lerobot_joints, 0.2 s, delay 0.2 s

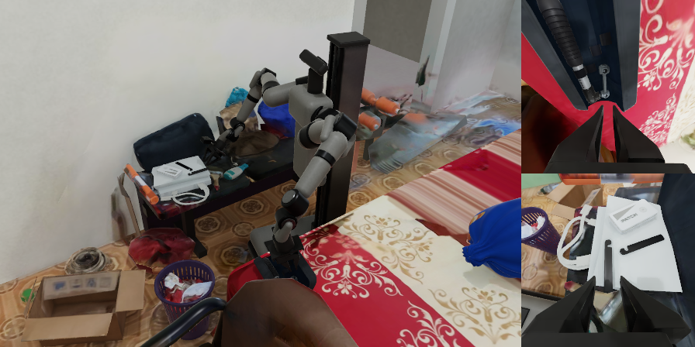R joints 15 91 -28 -98 68 -16 -9, 335 -456 107, 71 14 -69, 18 -98 -1, 38. L joints 14 131 -2 -95 18 -28 -66, 310 556 322, -26 12 -96, -95 13 27, 15. Camera 763 1490 1386, -29 -77 -56, -94 35 0
{"right_j1.pos": 15.3, "right_j2.pos": 91.0, "right_j3.pos": -27.6, "right_j4.pos": -98.3, "right_j5.pos": 67.5, "right_j6.pos": -16.2, "right_j7.pos": -8.8, "right_grip.pos": 42, "left_j1.pos": 14.3, "left_j2.pos": 130.6, "left_j3.pos": -2.0, "left_j4.pos": -95.3, "left_j5.pos": 17.7, "left_j6.pos": -28.4, "left_j7.pos": -66.1, "left_grip.pos": 16}

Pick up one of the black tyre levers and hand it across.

{"right_j1.pos": 16.2, "right_j2.pos": 84.6, "right_j3.pos": -25.1, "right_j4.pos": -93.8, "right_j5.pos": 63.4, "right_j6.pos": -14.3, "right_j7.pos": -9.7, "right_grip.pos": 43, "left_j1.pos": 14.1, "left_j2.pos": 130.7, "left_j3.pos": -1.9, "left_j4.pos": -95.5, "left_j5.pos": 17.8, "left_j6.pos": -28.2, "left_j7.pos": -66.0, "left_grip.pos": 16}
